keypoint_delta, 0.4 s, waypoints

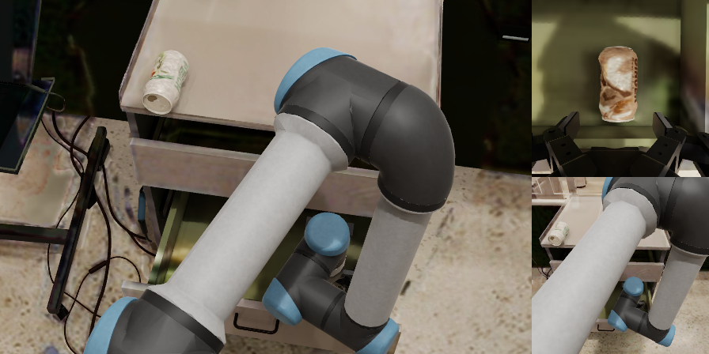R 115 1327 722, 4 98 20, 98 0 -17, 82. Camera 1764, 0 80 60, 100 0 0

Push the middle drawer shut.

R480520399495500502505500502
